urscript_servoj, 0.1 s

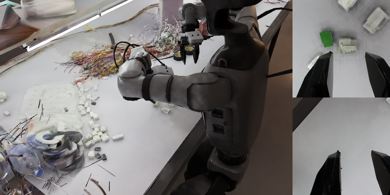R joints -69 -85 70 9 28 -38 89, 203 -212 109, -30 29 -91, 70 71 -1, 36. L joints -89 27 -84 12 -11 15 -74, 249 -29 38, -21 -16 -96, -64 77 1, 37. Camera -156 624 656, 43 -65 -63, -83 -55 0
servoj([-1.2085, -1.4840, 1.2271, 0.1531, 0.4949, -0.6593, 1.5527]) # right
rq_move(140) # right
servoj([-1.5578, 0.4759, -1.4586, 0.2113, -0.1902, 0.2619, -1.2831]) # left
rq_move(137) # left

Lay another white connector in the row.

servoj([-1.5427, 0.4583, -1.4714, 0.2386, -0.1761, 0.2474, -1.2682]) # left
rq_move(139) # left
